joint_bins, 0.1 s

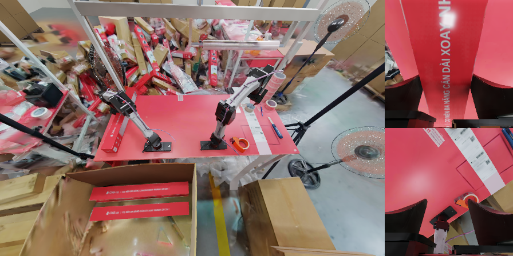R joints -52 85 111 -86 -6 -9, 181 -432 325, 38 -33 -86, -65 -76 0, 87. L joints 50 126 102 -54 16 51, 305 553 55, 34 -2 -94, -4 -100 0, 87. Camera -415 1 902, 55 -6 -83, -5 -100 3

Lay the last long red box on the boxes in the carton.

128 128 128 128 128 128 255 128 128 128 128 129 128 135
